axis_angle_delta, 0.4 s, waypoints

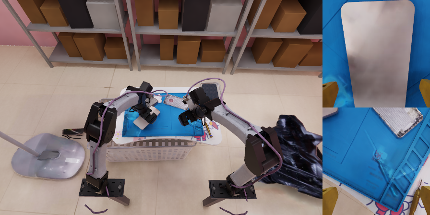R 333 -125 125, 37 22 -90, 51 -86 0, 94. L 383 123 42, 11 -10 -99, -65 -76 0, 94. Camera -153 7 956, 54 2 -84, 2 -100 -2

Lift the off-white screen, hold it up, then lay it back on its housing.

right position: 0.0 0.0 0.0; rotation: 0.46 -0.80 -0.39 0.2
left position: 0.4 -0.4 -0.6; rotation: 0.10 0.96 -0.25 0.3
